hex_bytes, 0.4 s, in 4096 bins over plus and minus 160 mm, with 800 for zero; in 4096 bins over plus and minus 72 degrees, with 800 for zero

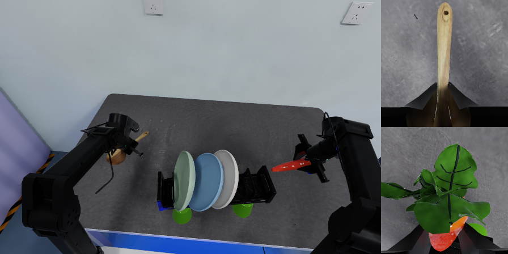R 406 609 396, -17 96 22, 19 25 -95, 30. L -245 671 524, 5 85 53, 83 27 -50, 11. Camera 798, 2 72 69, 100 -2 0

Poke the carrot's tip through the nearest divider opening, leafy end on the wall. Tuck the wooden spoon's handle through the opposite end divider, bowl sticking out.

5228745E08399D7719D8C682A1930D7637C3B19FFF
